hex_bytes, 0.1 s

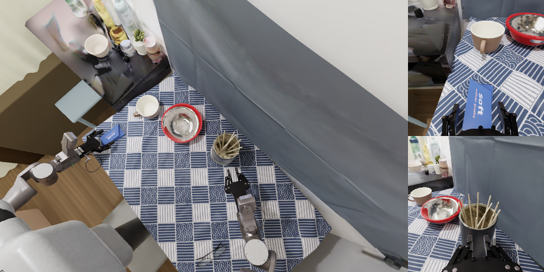R 103 752 41, -20 32 93, 98 -2 22, 20. L -446 904 206, 60 47 64, 73 -1 -68, 69. Camera 997, 0 97 23, 100 0 0

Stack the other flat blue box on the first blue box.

800800800800800800B448527C575F7F08947F7003
